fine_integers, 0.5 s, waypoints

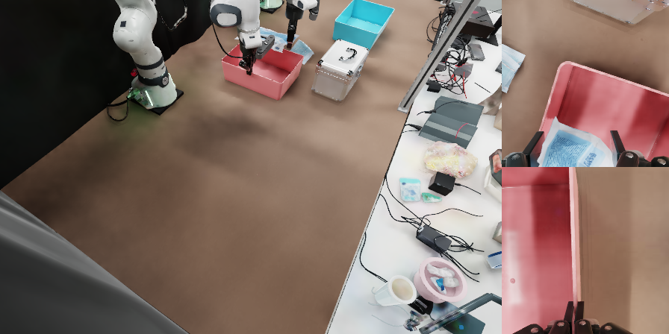R 311 -260 107, 0 6 -100, 1 -100 -6, 4. L 408 -68 181, -1 0 -100, 34 -94 -1, 65. Camera 847 -1152 867, -29 49 -82, 86 52 1
31070,-25979,10744,-30792,-88,26,390,40794,-6815,18111,-30898,-5481,217,6507

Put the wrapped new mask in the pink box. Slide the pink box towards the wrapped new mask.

31131,-26001,9745,-30667,-66,-4,4003,41332,-9698,11315,-30851,-5585,320,2587
